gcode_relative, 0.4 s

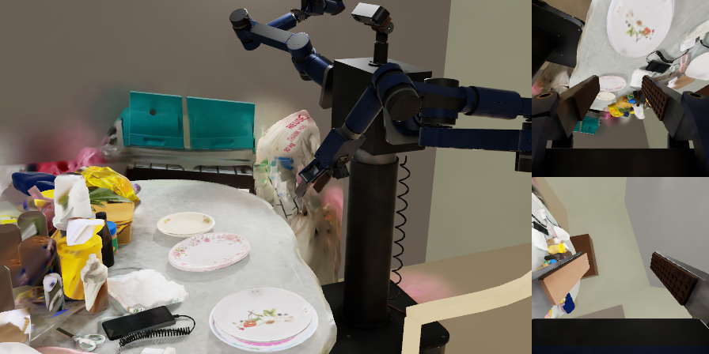R 91 -371 702, 81 56 18, -5 -23 97, 75. L 398 489 345, 30 -45 -84, 90 44 8, 55. Camera 935 1678 851, -32 -88 -34, -94 34 0

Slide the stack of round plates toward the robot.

T1 G91 G1 X-22.7 Y2.4 Z2.3 A-1.4 B-3.7 C1.5 S70.8
T2 G91 G1 X8.8 Y0.3 Z-2.4 A-1.8 B2.1 C3.2 S47.6
